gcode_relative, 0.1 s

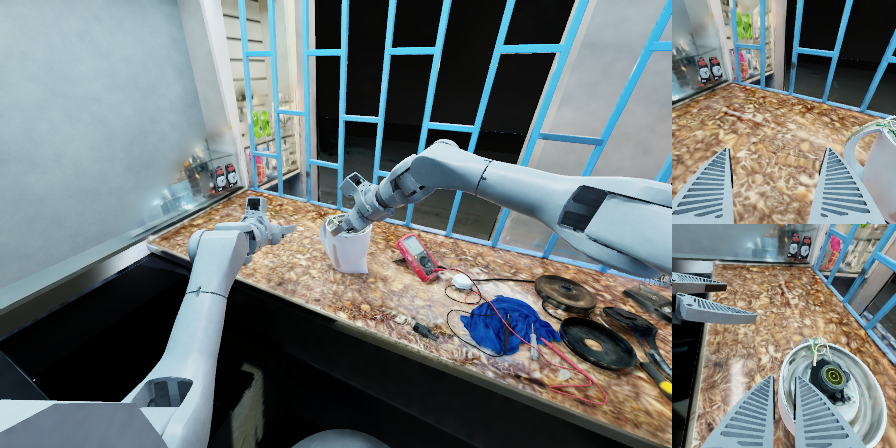R 488 22 180, 54 45 -71, 74 -66 14, 25. L 528 226 163, 90 -1 -44, 0 -100 2, 119. Base. Camera -224 23 614, 87 0 -50, 1 -100 0

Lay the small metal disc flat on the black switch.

T1 G91 G1 X-8.5 Y-7.4 Z10.0 A0.0 B0.0 C0.0 S26.7
